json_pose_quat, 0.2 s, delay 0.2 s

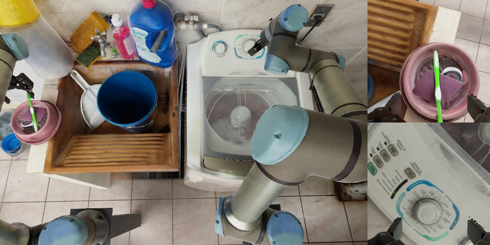R 716 -361 175, 41 0 -91, -60 75 -27, 88. L 487 598 153, -27 -8 -96, -27 96 0, 88. Camera 73 -22 991, 34 -2 -94, -2 -100 1
{"right": {"position": [0.716, -0.361, 0.175], "rotation": [0.198, -0.345, 0.914, -0.075], "gripper": 0.088}, "left": {"position": [0.487, 0.598, 0.153], "rotation": [0.143, 0.135, -0.980, 0.022], "gripper": 0.088}}

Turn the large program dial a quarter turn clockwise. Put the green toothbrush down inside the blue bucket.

{"right": {"position": [0.748, -0.358, 0.150], "rotation": [0.190, -0.375, 0.904, -0.079]}, "left": {"position": [0.496, 0.615, 0.132], "rotation": [0.176, 0.148, -0.973, 0.024]}}
